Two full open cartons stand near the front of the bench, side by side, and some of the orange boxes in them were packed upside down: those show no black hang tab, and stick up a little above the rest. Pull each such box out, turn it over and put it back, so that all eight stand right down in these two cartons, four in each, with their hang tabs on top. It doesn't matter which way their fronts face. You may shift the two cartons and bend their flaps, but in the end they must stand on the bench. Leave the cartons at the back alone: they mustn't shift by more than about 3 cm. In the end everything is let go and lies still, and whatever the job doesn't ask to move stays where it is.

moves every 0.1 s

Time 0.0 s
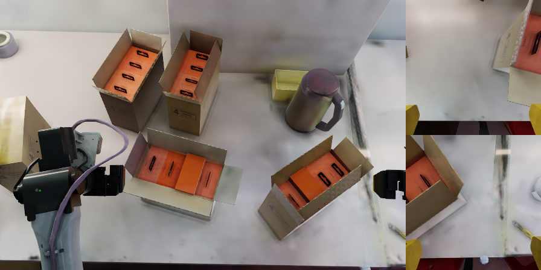C560 R623676322501589545600500499094 L445677325501589545600499499094

R486501505499494500500
R471502510498488500500
R464503514497485500500
R461502513497484500494
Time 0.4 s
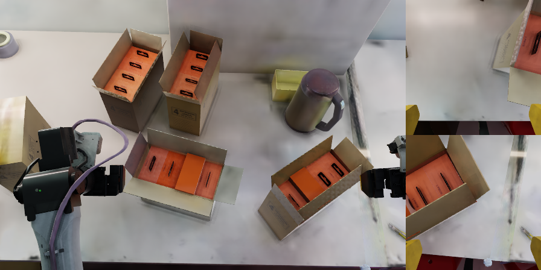C560 R615678325495590543599500512093 L445677325501589545600499499094

R461501511498484499494
R460501508498484499500
R459501505498484499500
R459502504497485499500
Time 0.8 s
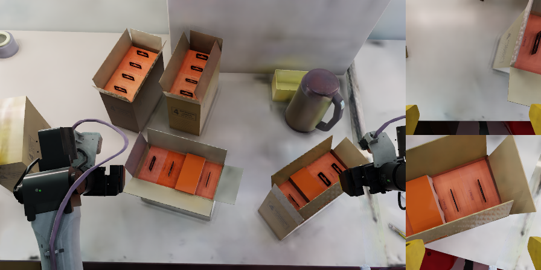C560 R603679328489591540596500528089 L445677325501589545600499499094

R458502502497485499500
R458505499497485498493
R459509496496485497493
R467508496496488498500
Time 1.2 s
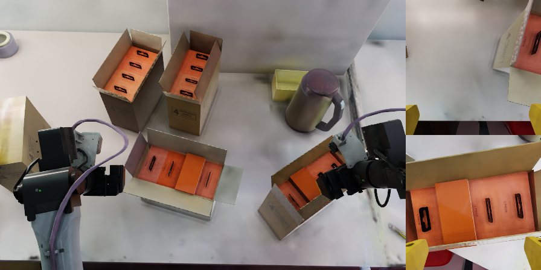C560 R587681328482592534588500547083 L445677325501589545600499499094

R472514498495490497500
R475518499495492497500
R480526500494494496500
R486533501493496495500
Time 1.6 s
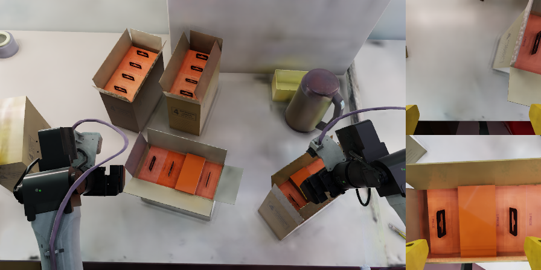C560 R579685327481594529583500555083 L445677325501589545600499499094

R493540503491499494500
R496542504491500494500
R497529503494500496500
R498516501497500498500
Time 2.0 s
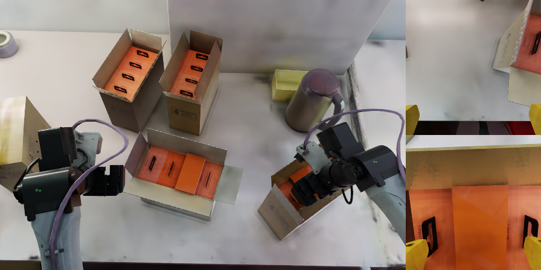C560 R578697328487597520583500556083 L445677325501589545600499499094

R502504494
R507502486
R511500478501500500500
R514495476504500502500
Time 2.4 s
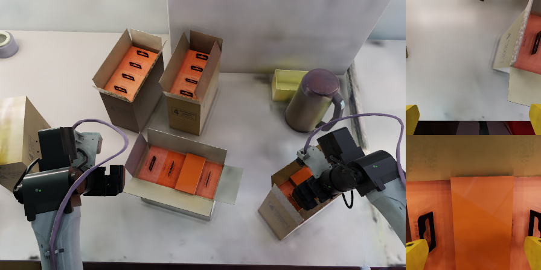C560 R579699325486597521583500556083 L445677325501589545600499499094

R514492476507500504500
R514493477508500505500
R513496479509499507500
R511497480510499508500
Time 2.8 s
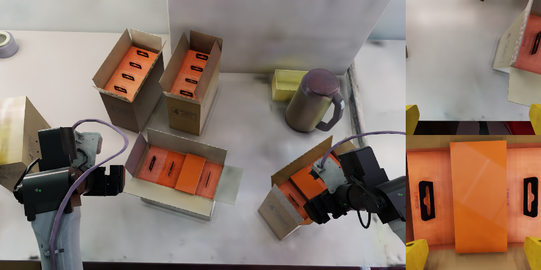C560 R584697319483594529584498555083 L445677325501589545600499499094

R509499481512498509500
R507500482513498510500
R506504484514497511500
R505506486514497511500
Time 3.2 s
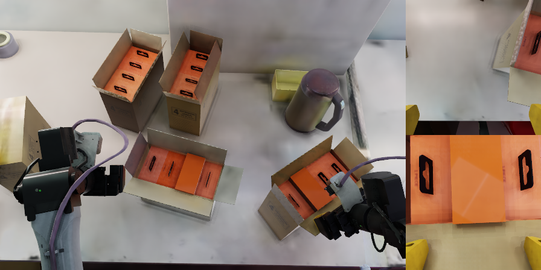C560 R589698312475587543584498554083 L445677325501589545600499499094

R503509488514497510500
R502510489513497510500
R499507493509496507500
R497502498505496505500
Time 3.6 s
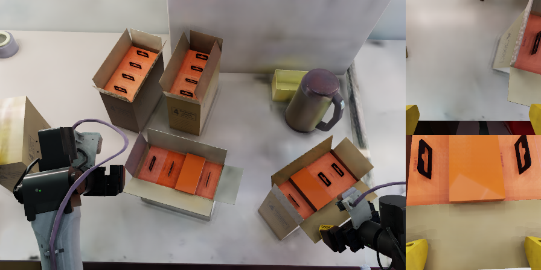C560 R592701308468578553585498553083 L445677325501589545600499499094

R493484503505496505500
R492471506507497506500
R490458511508497506500
R487450515508498506500
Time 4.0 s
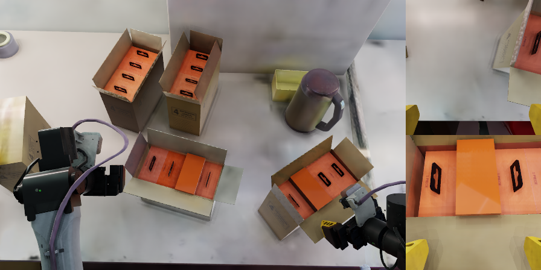C560 R591695309465574557584498555083 L445677325501589545600499499094

R483452520505498505500
R480458523502499504500
R484474516499499503500
R492487507
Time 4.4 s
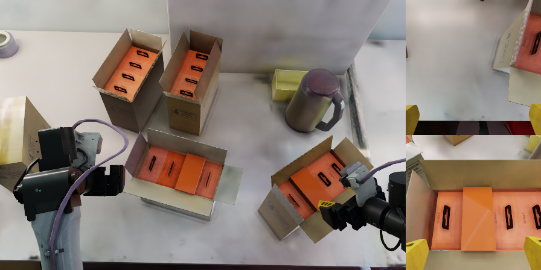C560 R585681318461570560582498557083 L445677325501589545600499499094

R499497499
R500496496
R499495497
R499495498
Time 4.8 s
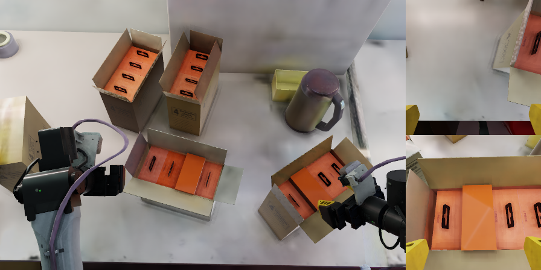C560 R585682318461571559583499556083 L445677325501589545600499499094

R499494498
R499495499
R500497499
hold
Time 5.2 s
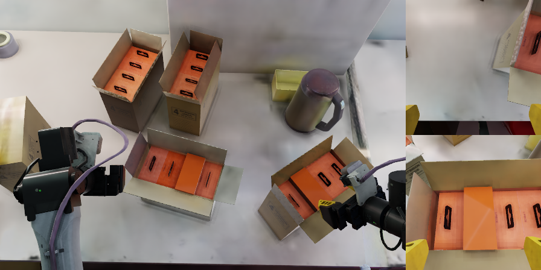C560 R585680317461570559583499556083 L445677325501589545600499499094

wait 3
R501515503
R502530506
R503535508
R501539508
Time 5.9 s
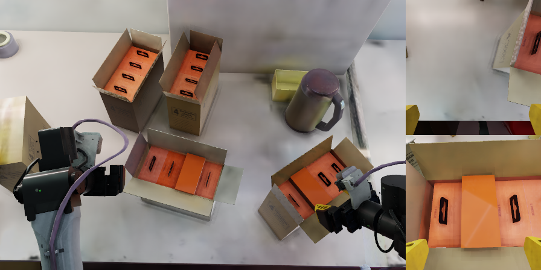C560 R585689317462572558584500555083 L445677325501589545600499499094

R499538509503500501500
R497529507504499501500
R498527506504499501500
R498525509505499501500
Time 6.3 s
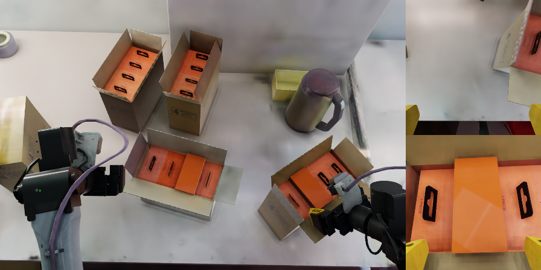C560 R585699318462572558584500555083 L445677325501589545600499499094

R497526510504500501490
R495523512503499501490
R494513514502500501487
R492512513500500501492
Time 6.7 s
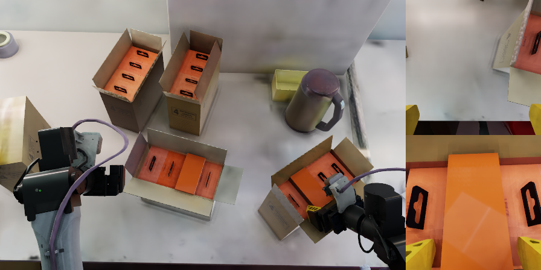C560 R584704321461570560584499555069 L445677325501589545600499499094

R494509509
R497508505
R500507503
R500507502
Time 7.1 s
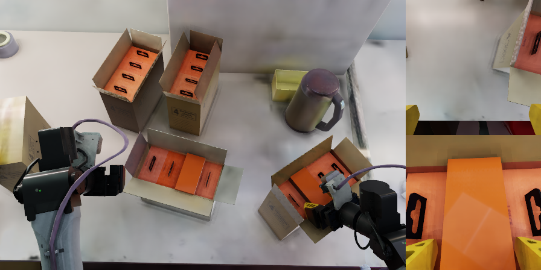C560 R583704322461570560584500555067 L445677325501589545600499499094

R500507502500500499463
R500507501500500499463
R500506500499500499480
R500506500499500500481
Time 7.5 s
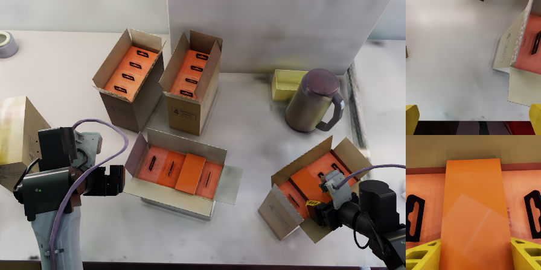C560 R583704323461569561584499555050 L445677325501589545600499499094

R500506500499500500481
R500506499
R501502498
R501499498
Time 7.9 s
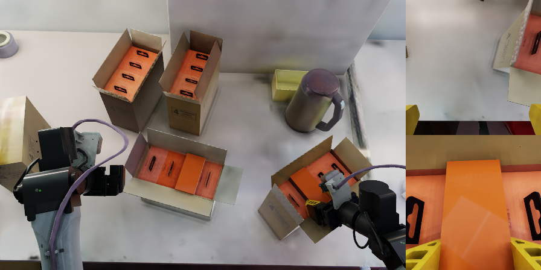C560 R583704323461569561584499555050 L445677325501589545600499499094

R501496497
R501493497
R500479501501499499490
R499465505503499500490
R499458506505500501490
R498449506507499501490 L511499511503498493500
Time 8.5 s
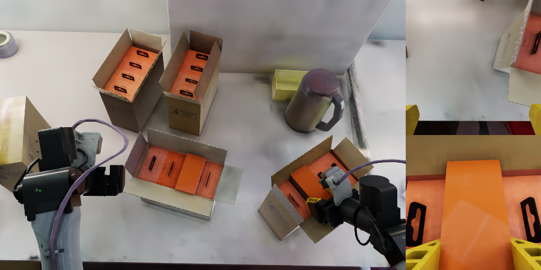C560 R583701323462571559584500554050 L445677325501589545600499500094

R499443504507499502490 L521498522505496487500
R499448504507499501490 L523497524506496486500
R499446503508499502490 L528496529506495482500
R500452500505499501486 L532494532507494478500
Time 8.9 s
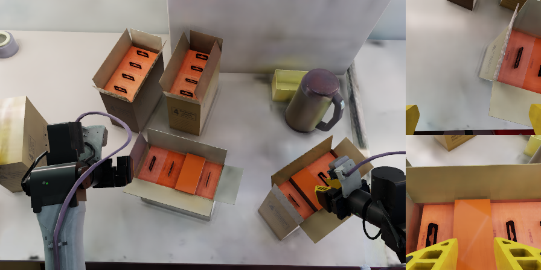C560 R582687326460566564584498554031 L452677331510587549599487503094

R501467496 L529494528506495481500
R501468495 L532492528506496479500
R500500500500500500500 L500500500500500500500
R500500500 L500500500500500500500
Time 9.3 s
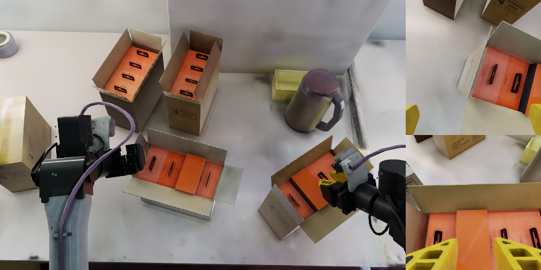C560 R582682327460566564584498554031 L458676336519584552597475505094

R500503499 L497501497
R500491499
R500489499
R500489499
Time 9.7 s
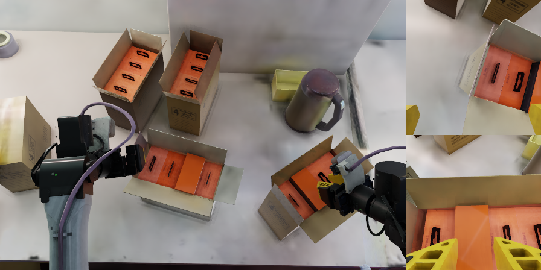C560 R582684326461567563584498554031 L457676336518584551597476505094

R503496493500499500540
R506503487497499499540
R509515481497499499534
R510526475497499499513
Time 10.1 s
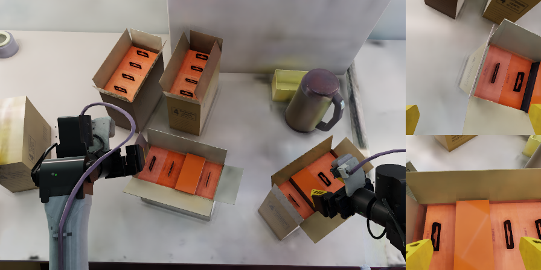C560 R583687324461568562584498554078 L457677336518584551597476505094

R508532479498498500507
R504527488
R501514497502498501500
R499510501503498502500
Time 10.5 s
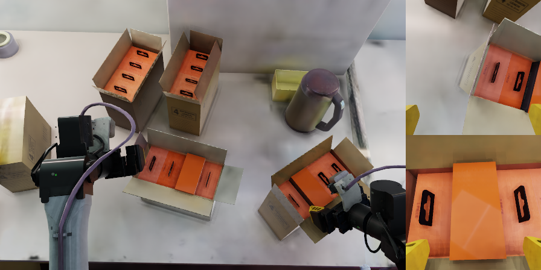C560 R586698319463572559584499554081 L457677336518584551597476505094

R498507502504498502500
R499508501504498502500
R497506503503498501492
R496501505503498501492
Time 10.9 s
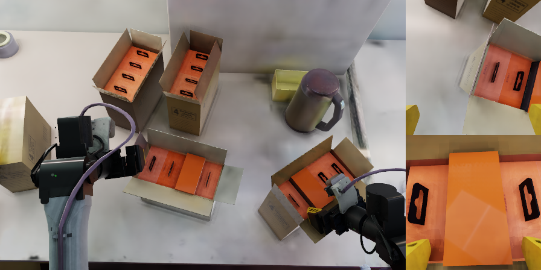C560 R586703319462571559584499554079 L457676335518584551597476505094

R495500507503498501494
R497501506
R496502506501499501492
R495499506501499501493
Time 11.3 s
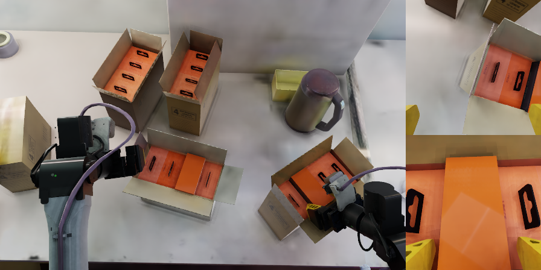C560 R585704321462570561584499554069 L457676335518584551597476505094

R494498507
R496498504
R498497503
R499495501
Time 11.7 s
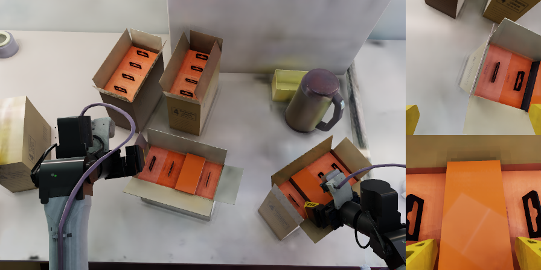C560 R584704323461570560583499555067 L457676335518584551597476505094

R499496501
R499496500
R499496500
R500497500
R500497500
R500497501
R500497501
R500497500
R500497500
R500497501
R500498501501500500495
R500500501501500500495
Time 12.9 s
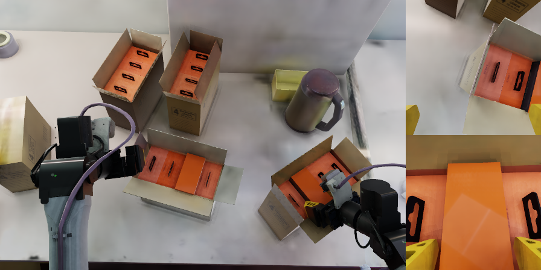C560 R583704323461569561583499555064 L457676335518584551597476505094

R500501500501500500465
R500501500501500500467
R500501500501500500481
R500501500501500500481
R500501500501500500481
R500497500
R500493500
R500489499
